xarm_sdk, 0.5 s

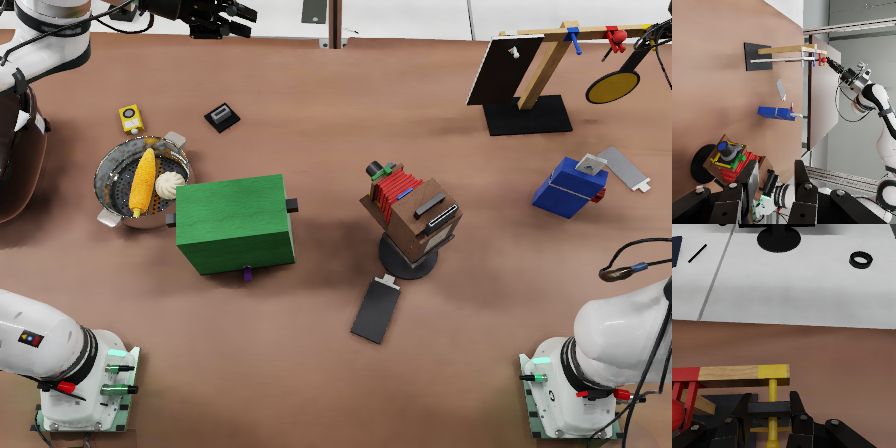R 709 -739 318, 63 6 -78, 9 -100 0, 35. L 517 158 502, 0 -91 -42, 1 -42 91, 33. Camera -151 -7 1105, 42 0 -91, 2 -100 1
right.set_servo_cartesian([708.9, -739.0, 318.4, 179.7, -38.9, 5.6])
right.set_gripper_position(330)
left.set_servo_cartesian([517.5, 157.9, 502.2, 114.7, 0.2, 0.4])
left.set_gripper_position(318)

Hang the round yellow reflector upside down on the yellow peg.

right.set_servo_cartesian([709.6, -739.7, 318.7, 179.8, -38.4, 5.6])
right.set_gripper_position(546)
left.set_servo_cartesian([517.4, 157.8, 502.2, 114.7, 0.1, 0.4])
left.set_gripper_position(320)
